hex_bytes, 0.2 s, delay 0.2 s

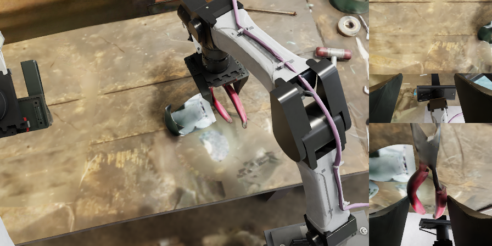R 32 784 362, 1 100 -1, 92 -1 39, 63. L -310 549 217, -8 88 48, 98 0 18, 87. Camera 856, -7 93 35, 100 7 0

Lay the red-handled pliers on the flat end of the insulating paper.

7D56C68907FE7F2804C29800800800800800800000
